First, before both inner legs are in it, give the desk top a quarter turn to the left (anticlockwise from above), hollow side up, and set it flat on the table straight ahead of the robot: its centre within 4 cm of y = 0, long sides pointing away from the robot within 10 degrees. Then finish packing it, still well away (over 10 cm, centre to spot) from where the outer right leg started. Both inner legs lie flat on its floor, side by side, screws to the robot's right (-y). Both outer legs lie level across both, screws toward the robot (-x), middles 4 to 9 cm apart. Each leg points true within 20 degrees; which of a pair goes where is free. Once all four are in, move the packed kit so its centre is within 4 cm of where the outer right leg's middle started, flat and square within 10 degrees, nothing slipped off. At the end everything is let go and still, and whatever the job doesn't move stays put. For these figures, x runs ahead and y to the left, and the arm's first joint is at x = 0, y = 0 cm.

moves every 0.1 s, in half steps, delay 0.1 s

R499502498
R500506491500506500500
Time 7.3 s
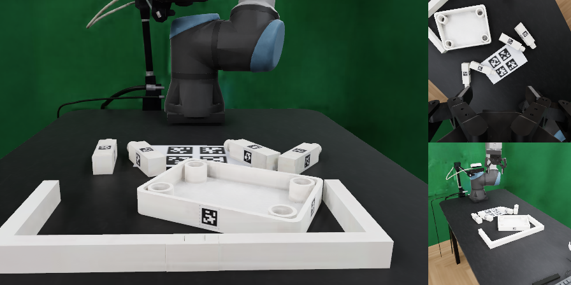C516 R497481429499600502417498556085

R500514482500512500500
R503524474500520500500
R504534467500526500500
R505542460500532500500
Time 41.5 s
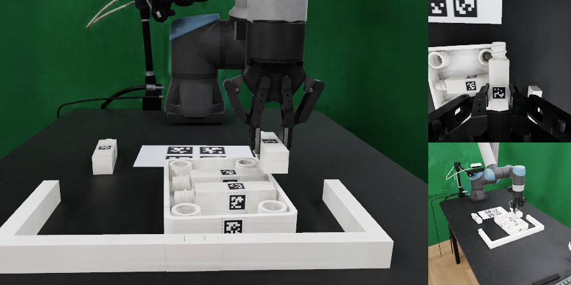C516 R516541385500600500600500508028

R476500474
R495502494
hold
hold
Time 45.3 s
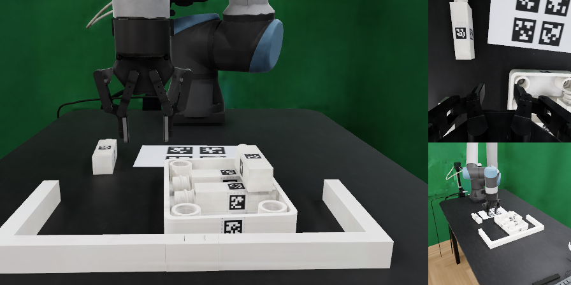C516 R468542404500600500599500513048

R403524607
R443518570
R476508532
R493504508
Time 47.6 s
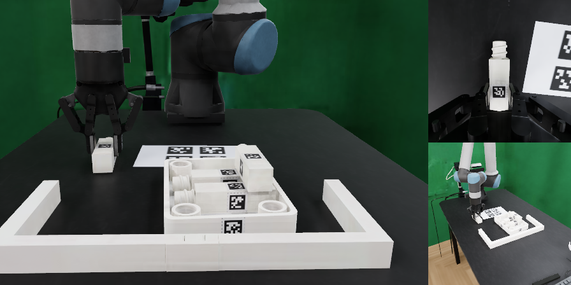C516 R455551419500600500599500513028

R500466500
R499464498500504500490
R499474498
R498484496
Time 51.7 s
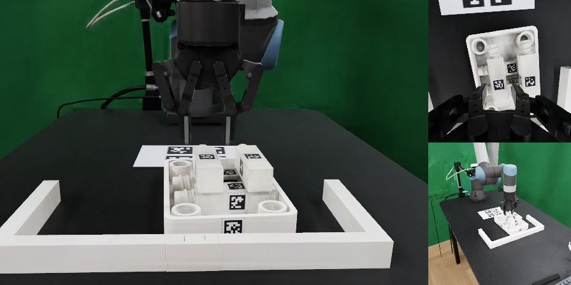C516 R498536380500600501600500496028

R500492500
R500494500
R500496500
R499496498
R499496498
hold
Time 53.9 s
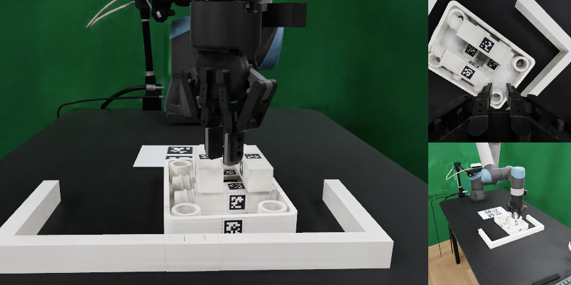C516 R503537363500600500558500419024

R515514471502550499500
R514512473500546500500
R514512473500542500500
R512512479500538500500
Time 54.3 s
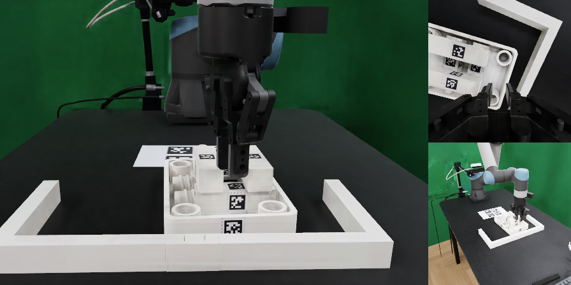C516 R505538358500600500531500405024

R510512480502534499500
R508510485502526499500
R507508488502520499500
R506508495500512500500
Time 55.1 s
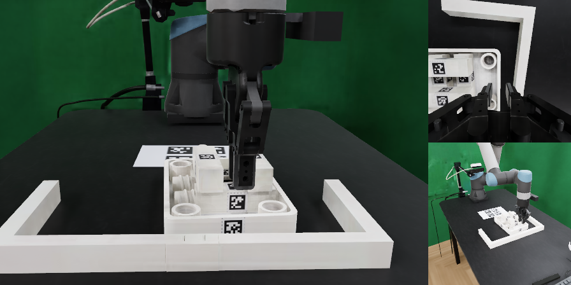C516 R507540355500600500511500401024

R500504500
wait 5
R500512500
R500524500
R500534500
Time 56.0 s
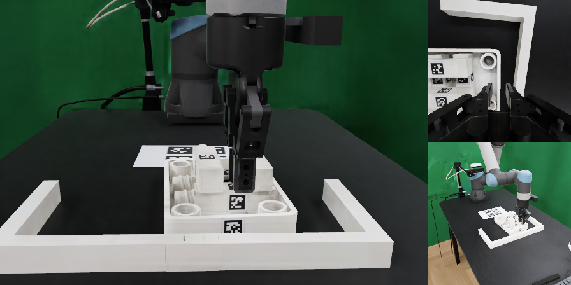C516 R507542355500600500511500401024

R500532500
R501530502
R501528502
R501526502
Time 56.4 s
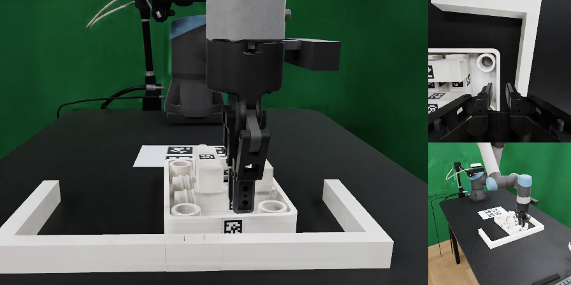C516 R507547354500600500511500401024

R501524502
R501520502
R501518502
R501516502
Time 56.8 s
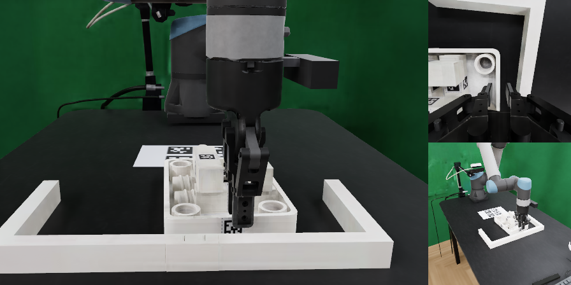C516 R507550354500600500511500401024

R500514504
R500512504
R501512502
R501510502
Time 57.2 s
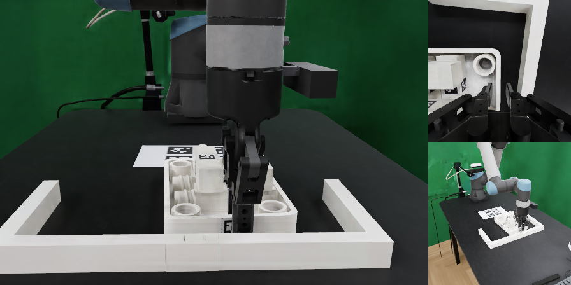C516 R507553354500600500511500401024

R501504502500500500476
R501498502500500500476
R500496500500500500476
R500496500500500500491
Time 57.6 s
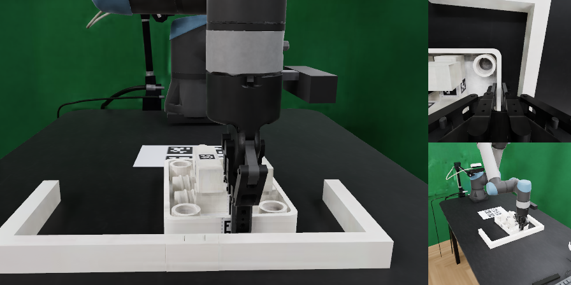C516 R507553355500600500511500401007

R500494500500500500493
R500494500500500500493
R500482500500500500493
R499470498
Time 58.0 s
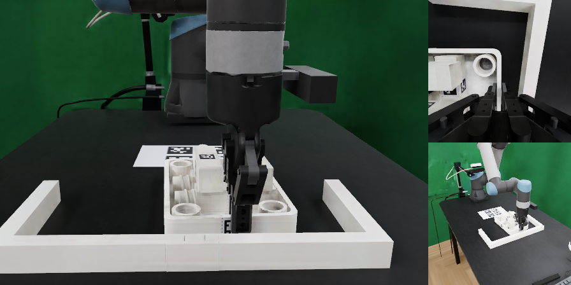C516 R507553355500600501511501401007

R499470498
R499482498
R499490498
R499492498
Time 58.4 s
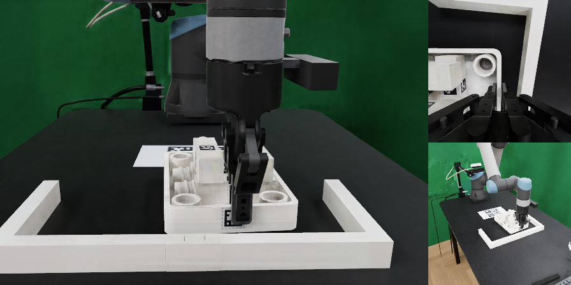C516 R507550355500600501511501401007

R499492498
R499494498
hold
hold
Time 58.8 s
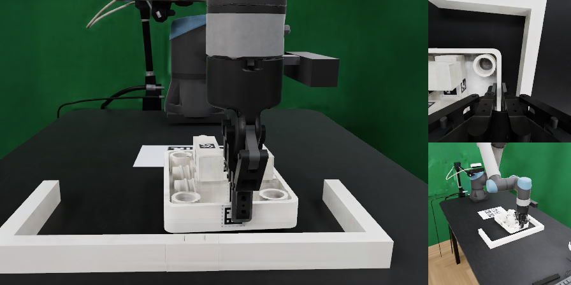C516 R507549355500600501511501401007

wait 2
R493500508
R484500517
R478500524
R476500525
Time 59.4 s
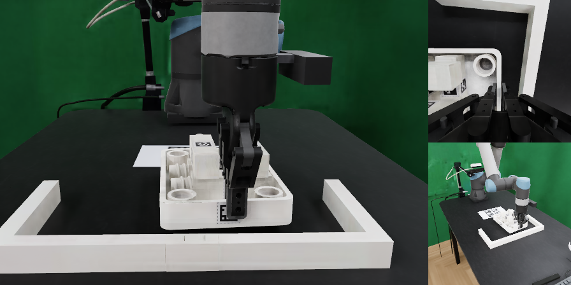C516 R505549357500600500511500401007

R479502526
R479502526
R486502518
R484500517
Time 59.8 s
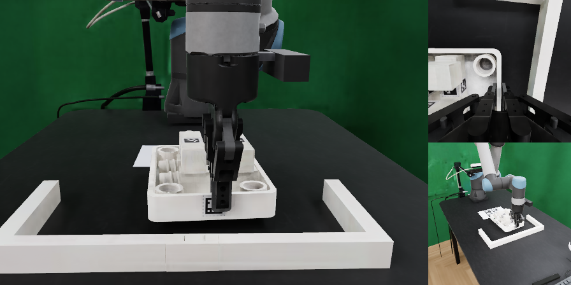C516 R501549361500600500511500401007

R481502520
R476502525
R476502525
R478502524
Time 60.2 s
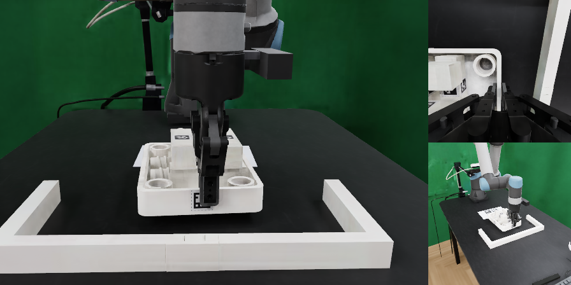C516 R497549365500600500511500401007

R476502525
R485502519
R484502517
R483502520
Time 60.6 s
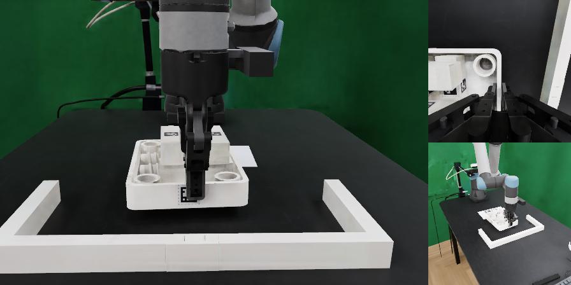C516 R494549368500600500511500401007

R476502523
R476502525
R476502525
R478502524
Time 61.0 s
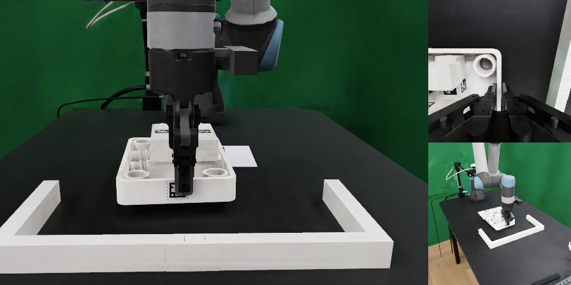C516 R489549372500600500511500401007

R486502516
R484502517
R480502519
R476502523
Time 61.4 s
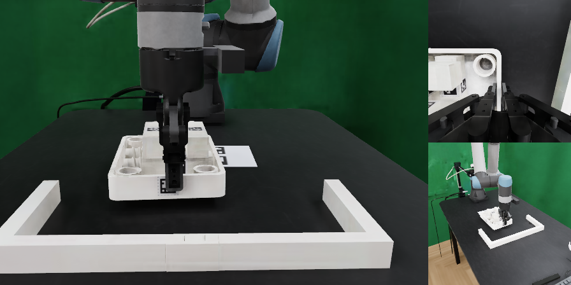C516 R486549376500600500511500401007

R476502523
R476502523
R476502523
R486502516
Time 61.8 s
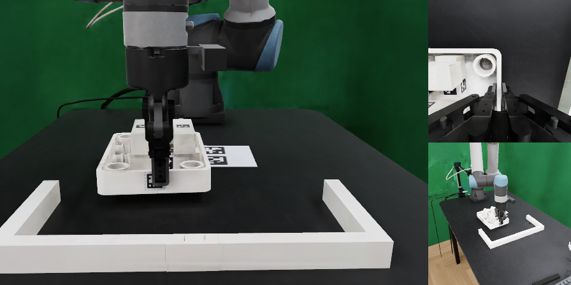C516 R481549379500600500511500401007

R484502517
R482502518
R476504523
R476504523
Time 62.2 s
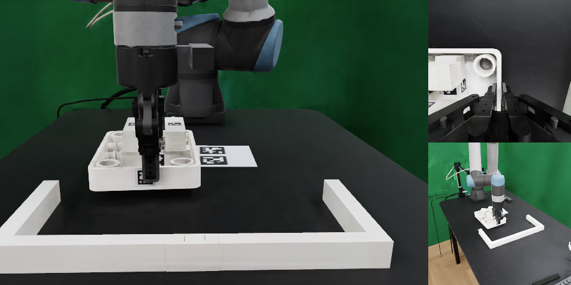C516 R478549382500600500511500401007

R476502523
R475502521
R483502515
R483502515
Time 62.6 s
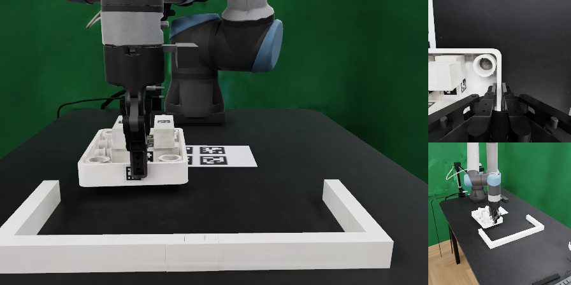C516 R474549386500600500511500401007

R480502519
R476502523
R475504521
R475502521
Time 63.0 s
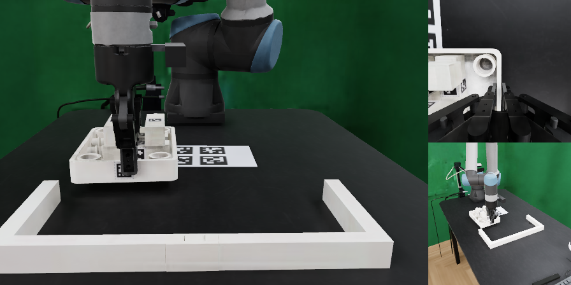C516 R470549389500600500511500401007

R475502521
R484502517
R483502515
R479504517
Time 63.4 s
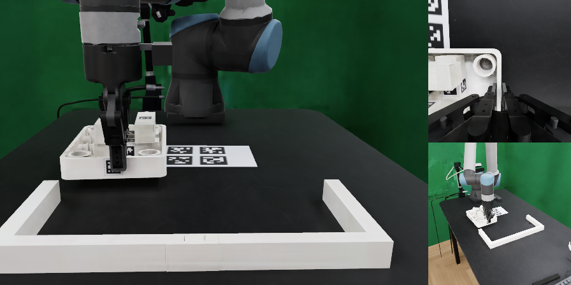C516 R466549392500600500511500401007

R474502519
R475504521
R475502521
R475502521
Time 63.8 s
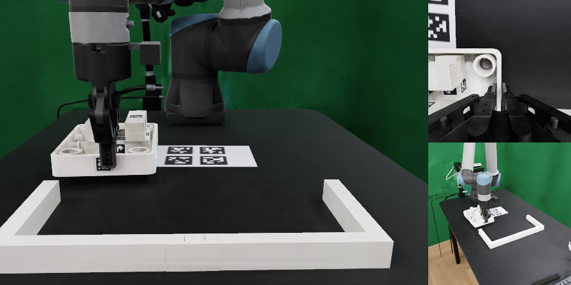C516 R461549395500600500511500401007

R483502515
R493510508
R499518503
R501522502
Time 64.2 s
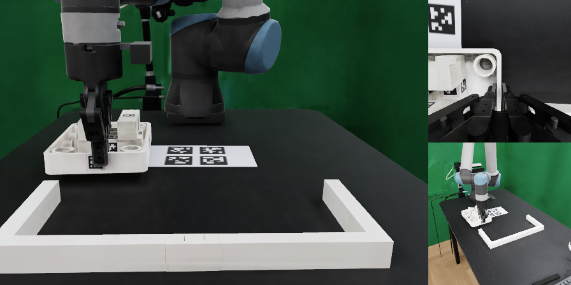C516 R458550397500600500511500401007

R502522504
R502514504500500500517
R502508504500500500517
R502492504502500499517
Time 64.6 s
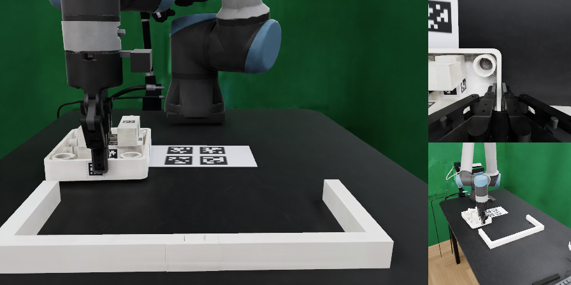C516 R458551397500600500511500401015

R504480503502500499508
R503470501
R501472502
R501470502
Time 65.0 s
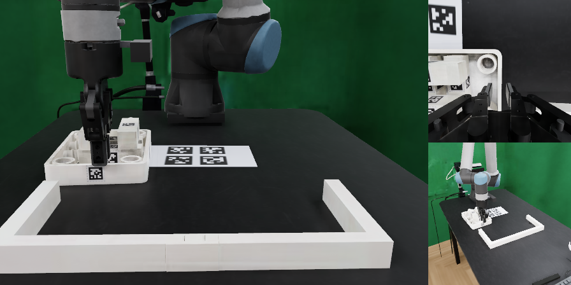C516 R459547397500600500511500401024

R501470502
R502472499
R500474500500500500540
R500472500500500500540
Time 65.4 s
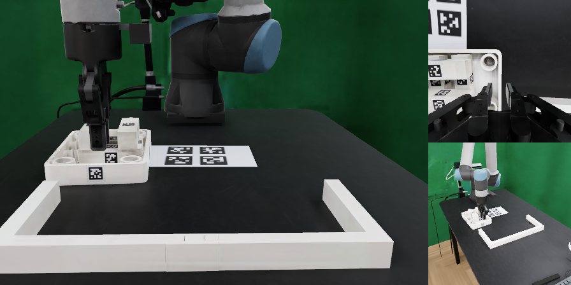C516 R459541397500600500511500401024

R501470502500500500540
R502470499500500500540
R502470499500500500537
R502482499500500500525
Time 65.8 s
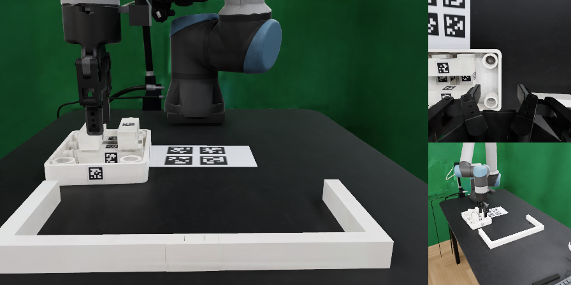C516 R458535397500600500511500401072

R503492501502500499513
hold
hold
R502504499
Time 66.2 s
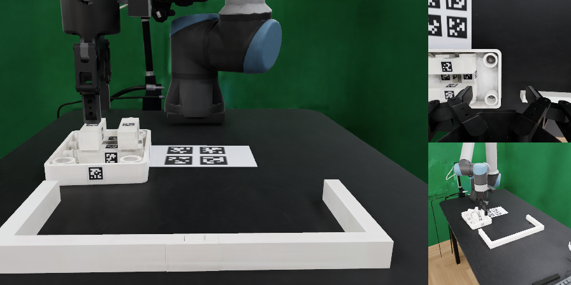C516 R458534397500600500510500401085

R502504499
hold
hold
hold
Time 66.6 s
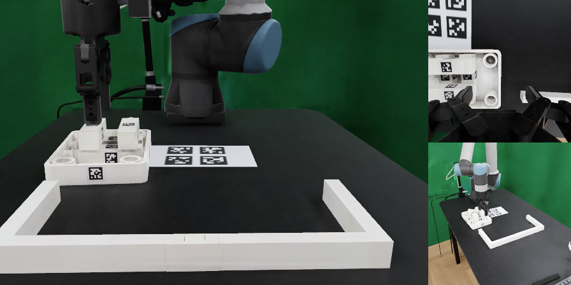C516 R459534397500600500511500401085

hold
hold
hold
hold
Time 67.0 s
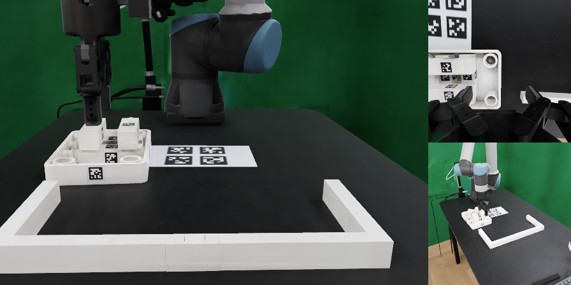C516 R459534397500600501511501401085

hold
hold
hold
hold
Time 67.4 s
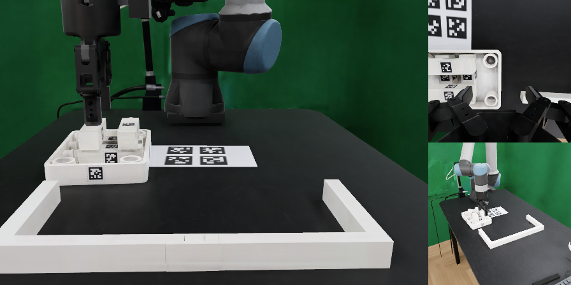C516 R459535397500600501511501401085

done
